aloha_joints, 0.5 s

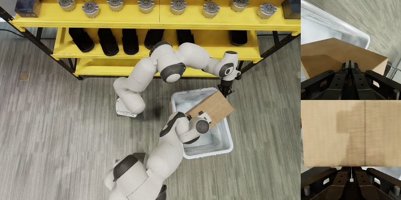R joints 64 7 -25 -137 12 154 -50, 424 95 553, 12 15 -98, 57 -82 -6, 1. L joints 34 33 -25 -100 -34 125 -40, 668 280 571, 15 -63 -76, 45 -65 62, 2. Camera 125 4 1648, 0 23 -97, 100 -2 0
[0.602, 0.568, -0.428, -1.753, -0.593, 2.183, -0.701, 0.02, 1.125, 0.129, -0.442, -2.384, 0.213, 2.680, -0.871, 0.02]

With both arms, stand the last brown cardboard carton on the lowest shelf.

[0.781, 0.315, -0.467, -2.127, -0.901, 2.248, -0.513, 0.02, 1.126, 0.067, -0.416, -2.383, 0.269, 2.664, -1.116, 0.01]
